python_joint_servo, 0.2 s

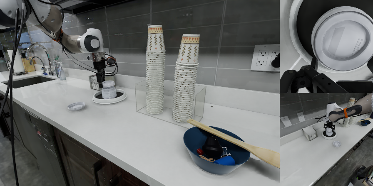R joints 13 40 2 -78 -3 120 -113, 720 189 93, 4 1 -100, -77 -64 -3, 84. Camera 130 -571 358, 75 57 -34, 59 -80 -5
arm.servo_j([0.232, 0.700, 0.036, -1.358, -0.045, 2.091, -1.978])
arm.gripper.move(0.084)

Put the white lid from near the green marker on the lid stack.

arm.servo_j([0.233, 0.703, 0.033, -1.377, -0.049, 2.118, -1.976])
arm.gripper.move(0.083)
